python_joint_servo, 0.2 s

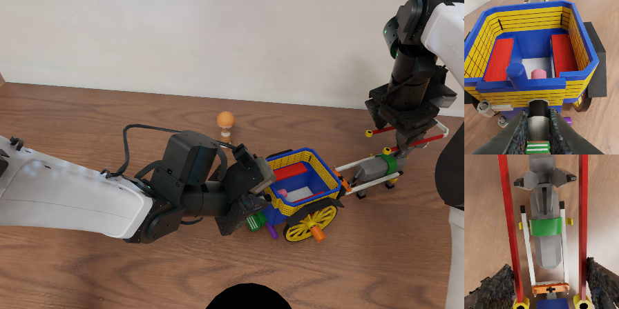R joints 0 132 132 -85 11 63, 459 -285 169, 9 -20 -98, -90 -44 1, 57. L joints -32 94 37 24 23 20, 313 -30 111, 43 -75 -50, -89 -45 -9, 15. Camera -25 2 567, 70 4 -71, 9 -100 3
right.servo_j([0.003, 2.296, 2.308, -1.490, 0.187, 1.103])
right.gripper.move(0.057)
left.servo_j([-0.554, 1.648, 0.654, 0.421, 0.409, 0.342])
left.gripper.move(0.015)

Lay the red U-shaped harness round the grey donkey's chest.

right.servo_j([-0.035, 2.338, 2.273, -1.464, 0.066, 1.065])
right.gripper.move(0.052)
left.gripper.move(0.009)
